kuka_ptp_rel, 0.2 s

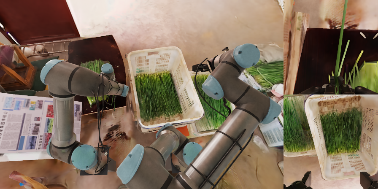R joints 46 -126 110 -94 -69 -41, 377 -326 606, 47 3 -88, -1 100 3, 88. L joints 69 -54 115 -152 -90 -33, 551 209 91, 0 1 -100, -22 97 0, 8. Camera -97 8 1248, 47 -3 -88, -2 -100 2

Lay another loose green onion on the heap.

L: PTP_REL {A1 1.45, A2 0.03, A3 -1.16, A4 1.14, A5 -0.01, A6 1.26}
